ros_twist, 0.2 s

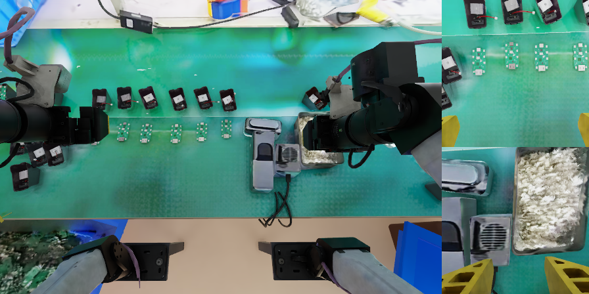R 251 -225 154, 32 0 -95, 0 -100 0, 41. L 260 286 206, 47 0 -88, 0 -100 0, 93. Camera 57 -3 561, 40 0 -92, 0 -100 0

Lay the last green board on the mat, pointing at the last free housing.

finished: true
